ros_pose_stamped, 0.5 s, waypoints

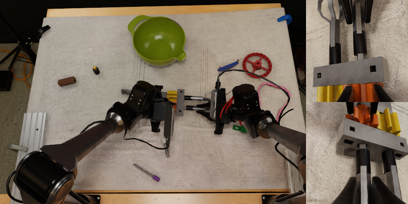R 309 -77 40, 33 77 -54, 90 -7 44, 14. L 309 20 55, 31 -61 -73, -89 9 -45, 18. Camera -33 17 968, 37 6 -93, 0 -100 -7
right_pose: {position: {x: 0.3086, y: -0.0774, z: 0.0398}, orientation: {x: -0.573, y: -0.666, z: -0.455, w: 0.146}}
right_gripper: {position: 0.0136}
left_pose: {position: {x: 0.3087, y: 0.0197, z: 0.0551}, orientation: {x: 0.570, y: -0.734, z: 0.361, w: 0.070}}
left_gripper: {position: 0.0183}

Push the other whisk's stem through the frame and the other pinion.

right_pose: {position: {x: 0.3102, y: -0.0600, z: 0.0426}, orientation: {x: -0.568, y: -0.667, z: -0.459, w: 0.145}}
right_gripper: {position: 0.0000}
left_pose: {position: {x: 0.3090, y: 0.0176, z: 0.0560}, orientation: {x: 0.567, y: -0.735, z: 0.366, w: 0.071}}
left_gripper: {position: 0.0000}
